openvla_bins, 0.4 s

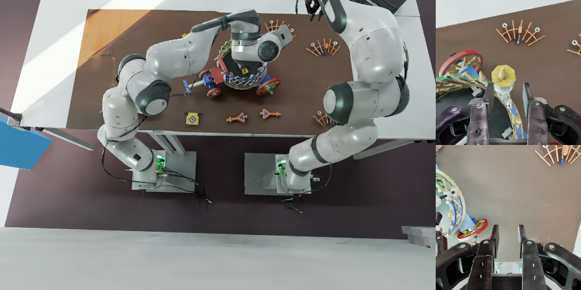R 406 -533 932, 5 27 96, 100 1 -5, 26. L 242 -491 1041, 21 -50 84, 96 28 -7, 37. Camera 1142, 0 -25 -97

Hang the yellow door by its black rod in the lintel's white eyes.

128 128 128 128 128 128 74 128 129 125 128 128 128 108
